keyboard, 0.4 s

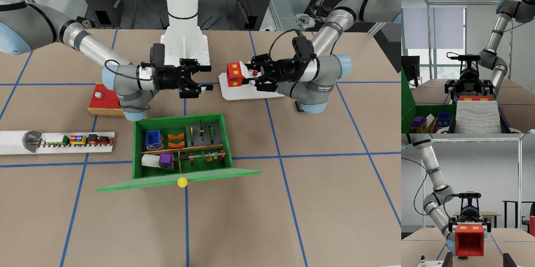R 54 437 397, 100 0 5, 5 0 -100, 74. L 160 434 415, -99 10 -5, -5 0 100, 57. Camera 707, 4 91 42, 100 -5 0

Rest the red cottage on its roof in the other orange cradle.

R> x1 L> a3 s4 j2 x40
